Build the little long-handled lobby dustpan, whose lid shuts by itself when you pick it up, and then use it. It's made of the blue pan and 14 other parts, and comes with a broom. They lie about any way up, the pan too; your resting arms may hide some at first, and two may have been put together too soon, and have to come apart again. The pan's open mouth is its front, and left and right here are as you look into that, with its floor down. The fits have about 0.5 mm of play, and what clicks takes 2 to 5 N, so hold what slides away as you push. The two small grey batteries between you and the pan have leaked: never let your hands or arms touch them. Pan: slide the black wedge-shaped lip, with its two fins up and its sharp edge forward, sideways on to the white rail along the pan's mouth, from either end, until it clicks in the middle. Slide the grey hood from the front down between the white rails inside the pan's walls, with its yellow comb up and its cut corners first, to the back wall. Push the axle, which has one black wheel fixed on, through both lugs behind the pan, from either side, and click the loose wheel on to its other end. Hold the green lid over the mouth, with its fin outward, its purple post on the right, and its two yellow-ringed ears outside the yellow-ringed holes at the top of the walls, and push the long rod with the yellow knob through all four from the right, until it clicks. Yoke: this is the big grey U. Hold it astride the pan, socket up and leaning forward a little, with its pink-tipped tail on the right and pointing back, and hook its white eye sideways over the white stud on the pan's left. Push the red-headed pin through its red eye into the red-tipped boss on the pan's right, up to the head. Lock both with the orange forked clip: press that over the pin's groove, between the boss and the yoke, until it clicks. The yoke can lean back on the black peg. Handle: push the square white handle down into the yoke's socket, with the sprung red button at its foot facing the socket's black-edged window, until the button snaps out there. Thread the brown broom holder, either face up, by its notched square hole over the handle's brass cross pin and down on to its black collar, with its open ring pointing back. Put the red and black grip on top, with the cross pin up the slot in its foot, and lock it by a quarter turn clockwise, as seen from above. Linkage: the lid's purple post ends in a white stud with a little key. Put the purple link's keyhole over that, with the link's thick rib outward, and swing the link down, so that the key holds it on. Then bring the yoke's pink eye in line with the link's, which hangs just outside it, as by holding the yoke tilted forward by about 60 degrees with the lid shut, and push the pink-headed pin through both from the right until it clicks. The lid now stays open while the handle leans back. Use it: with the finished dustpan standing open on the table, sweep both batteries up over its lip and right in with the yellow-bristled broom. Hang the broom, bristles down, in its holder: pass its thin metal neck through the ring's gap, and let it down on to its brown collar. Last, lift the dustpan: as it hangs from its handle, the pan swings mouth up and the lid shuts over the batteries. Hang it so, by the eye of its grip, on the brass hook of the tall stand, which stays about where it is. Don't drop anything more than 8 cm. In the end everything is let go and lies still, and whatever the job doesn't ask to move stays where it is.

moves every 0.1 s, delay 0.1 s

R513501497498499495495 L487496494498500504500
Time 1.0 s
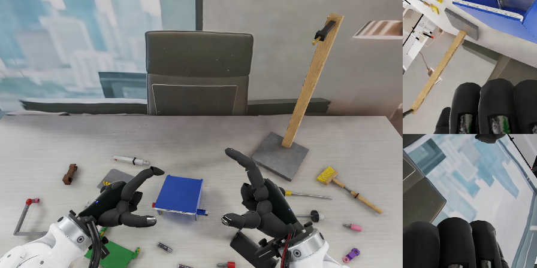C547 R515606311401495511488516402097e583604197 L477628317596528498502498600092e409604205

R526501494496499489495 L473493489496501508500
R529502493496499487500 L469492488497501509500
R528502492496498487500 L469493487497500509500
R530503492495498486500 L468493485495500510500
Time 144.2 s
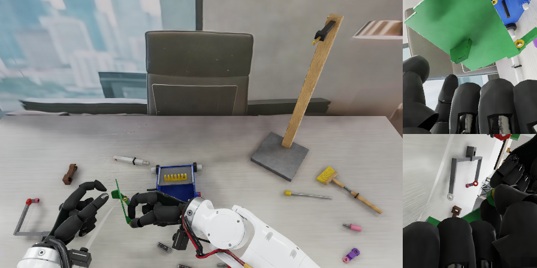C547 R462640313409496458539453421003e573612247 L446631326579474556460547579024e413602195

L506505507
L504504506
L505504505
L505504504
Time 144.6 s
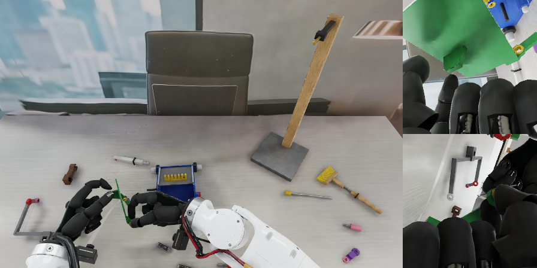C547 R462640313409496458539453421003e573612247 L448633328579474555460547579024e414604198

L506504504
L504503503
L502502502500501500477
L500501501500500500477
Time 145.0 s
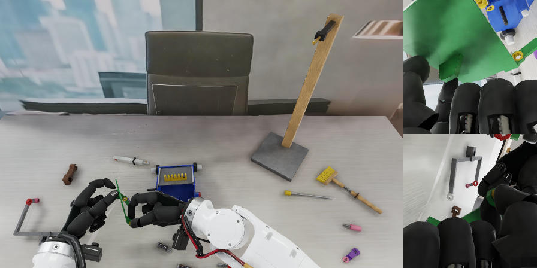C547 R462640313409496458539453421003e573612247 L449634329579474555460547579014e415605199

hold
hold
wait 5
R500501500500500501514
R501502499500500501509
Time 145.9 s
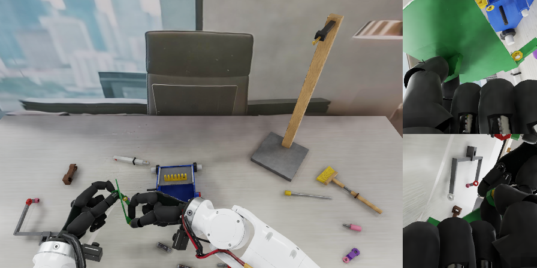C547 R462640313409495458539453421003e573612247 L450634329579474555460547579003e415605199

R501502499500500500510
R501502500500500499510
R501502500500500499505
hold
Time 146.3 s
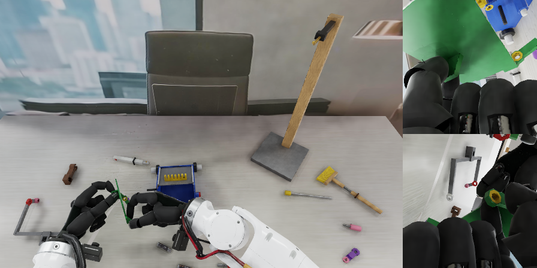C547 R461640313409495458540453421014e573612247 L449634329579474556460547579003e415605199

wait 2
R506500503
R511500506
R515500508
R514500508
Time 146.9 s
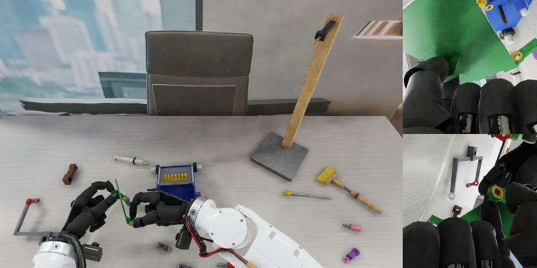C547 R464640314410495457540453421015e574611247 L449634329579474556460547579003e415605199

R512501507
R510501505
R509501505
R509501505
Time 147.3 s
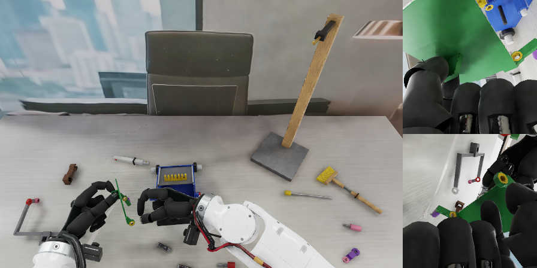C547 R468640316410495458540453421015e576610248 L449634329579474556460547579003e415605199

R508501505
R508501504
R506501503
R504501502
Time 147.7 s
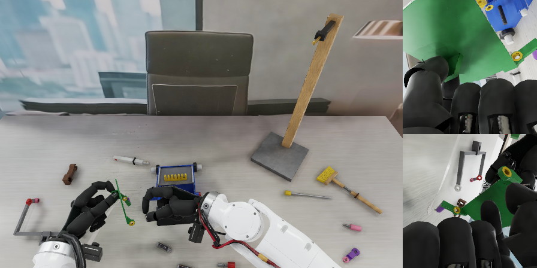C547 R471640317410495458540453421015e577610248 L449634329579474555460547579003e415605199

R502500502
hold
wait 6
R514501504503499493500 L504498500504505505500
R529502508505499485500 L507497499508510510500
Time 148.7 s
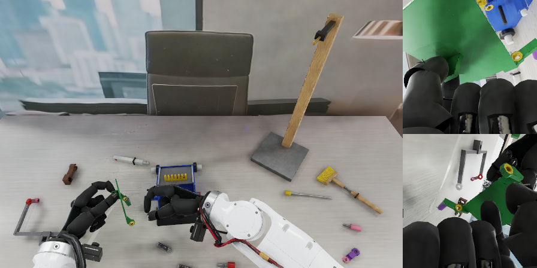C547 R472640318410497457539453421015e578609248 L450634329580474554461546580003e415605200

R523500507504500489500 L503498500506507507500
R524499507505500489500 L503498501506506507500
R529501507506499484500 L508497499508509510500
R523499507504500489500 L504498500506507507500
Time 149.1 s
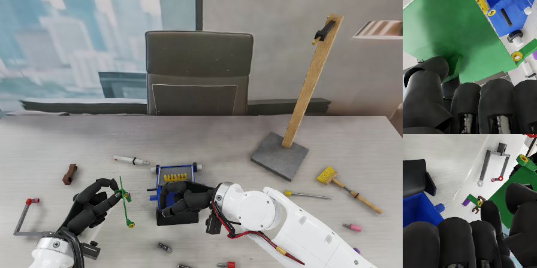C547 R482641321411517457530452418015e586605250 L453633329589480542466533588003e412604203

R523499507504500489506 L504498501506507507500
R529502507505499484506 L507497500508509510500
R522499507504499489500 L504497500506506507500
R522499507505500489500 L503497500506507507500
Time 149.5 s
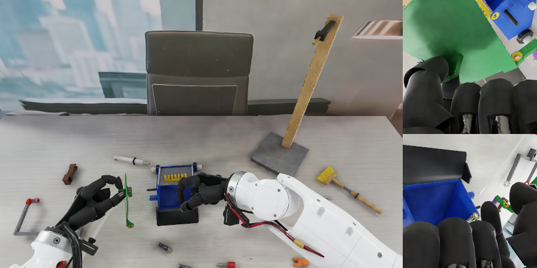C547 R493641325416535458522452415019e593600251 L455631329594487530473520594003e408604207

R529502507506500484500 L507497499508510510500
R522500505504499488500 L503497501506506507500
R522499506504499488505 L504497501506506507500
R529502507505499484505 L507497500508509510500
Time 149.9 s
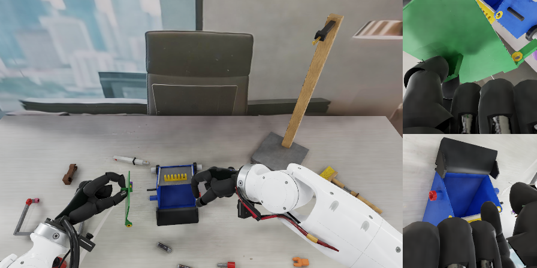C547 R502642327424552461514455412021e598596253 L458630328598496519482509598003e406603210

R521500507504500489500 L503496501506506507500
R521501507504500489500 L503497501506507507500
R528504506505499485500 L507498499508510510500
R522502506504499489500 L504497502506506507500
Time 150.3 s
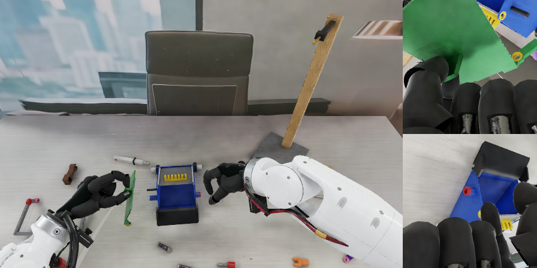C547 R512643330436568464506459409023e601592255 L460630328600506507493498600003e404603214

R522503506504499489500 L504497501506506507500
R528506507505499484500 L506498499508509510500
R521503506504500489500 L503497501506507506500
R520504506504500489500 L503498502506507506500
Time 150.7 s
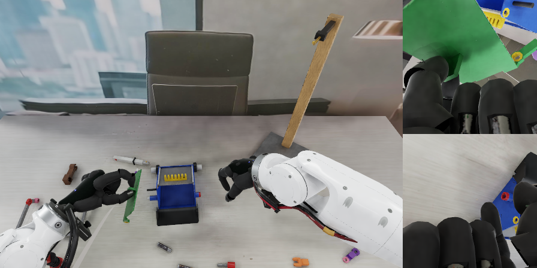C547 R523644333451581469500464407023e604588256 L463629327598518498505488599003e402602219

R528508507505500485500 L506500500508509510500
R521505505503500489500 L504497502506506507500
R521506505504499489500 L504498502507506506500
R527510507505499485500e501499499 L506501500508509509500
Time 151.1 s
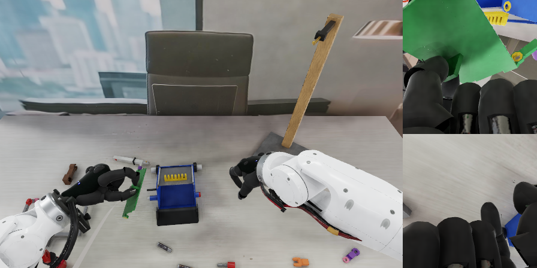C547 R532647336465590474495471405023e605585257 L465629327595529489517480597003e400602224

R521508504503500489500e500501499 L504499501506506506500e490492514
R520509504503500489500 L504499501507506507500e489490515
R527512507505499485500 L506504499508510511500
R520509505503499489500 L505500501506507507500
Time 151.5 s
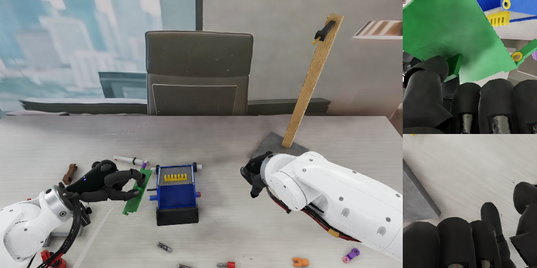C547 R542650339484597481491479403023e606585257 L467630327589542483530474592003e398600229

R521509505503500489500 L504499502506506506500
R528511508505500485500 L506503499508509509500e493491517
R521509504503500489500 L505500501506507506500e490489516
R521509504504500489500 L504502501506507507500
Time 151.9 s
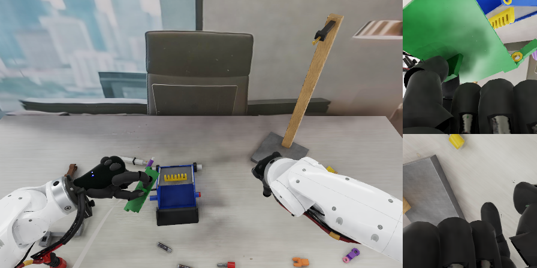C547 R552654342502599486488487402023e606584258 L470630327582553477543469585003e397598234

R528511508506499485500 L506505500508509510500
R521510504503499489500 L505502501506507506500
R520510504503500489500 L506501502506507506500e494489516
R527511508505500485500 L507505500508509509500e492486519
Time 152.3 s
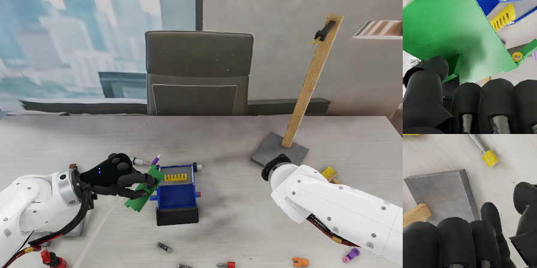C547 R562657345519598493487496401023e606584258 L472632327572564474556468577003e396596240

R519510504503500489500 L505504499506507507500
R505505500500500496500 L505504501507507507500
L507508500509510510500
L510507500510511511500e498489520
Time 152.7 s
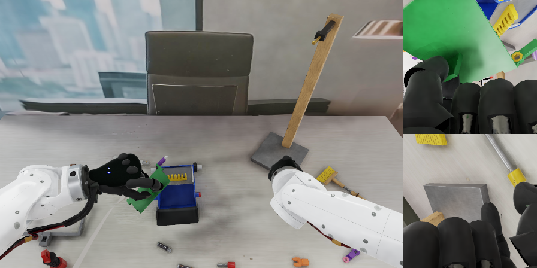C547 R569660347531595497486501401023e605584259 L474636326560576474569468566003e394593246

L511508500510511511500e497486521
L508510499510512512500
L509510500510512511500
L510509500510511510500
